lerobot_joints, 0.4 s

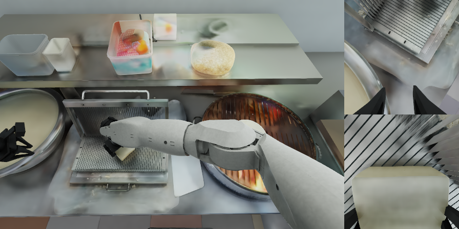R joints -59 11 101 52 -108 -53 -38, 501 305 86, 9 10 -99, 73 -69 0, 82. L joints -26 58 26 -92 -2 17 79, 412 597 248, 22 -36 -91, -85 -53 0, 33. Torso joints -135. Base. Camera 161 59 849, 57 0 -82, 1 -100 0
{"right_j1.pos": -59.4, "right_j2.pos": 10.8, "right_j3.pos": 100.7, "right_j4.pos": 52.0, "right_j5.pos": -108.4, "right_j6.pos": -53.4, "right_j7.pos": -38.2, "right_grip.pos": 91, "left_j1.pos": -26.2, "left_j2.pos": 57.6, "left_j3.pos": 25.9, "left_j4.pos": -92.3, "left_j5.pos": -2.4, "left_j6.pos": 17.0, "left_j7.pos": 78.7, "left_grip.pos": 37, "t1.pos": -135.0, "forward.pos": 0.0, "left.pos": 0.0, "turn_left.pos": 0.0}

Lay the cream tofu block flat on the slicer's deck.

{"right_j1.pos": -58.7, "right_j2.pos": 10.9, "right_j3.pos": 99.0, "right_j4.pos": 51.8, "right_j5.pos": -106.0, "right_j6.pos": -53.7, "right_j7.pos": -38.1, "right_grip.pos": 100, "left_j1.pos": -26.2, "left_j2.pos": 57.6, "left_j3.pos": 25.9, "left_j4.pos": -92.3, "left_j5.pos": -2.4, "left_j6.pos": 17.0, "left_j7.pos": 78.7, "left_grip.pos": 37, "t1.pos": -135.0, "forward.pos": 0.0, "left.pos": 0.0, "turn_left.pos": 0.0}
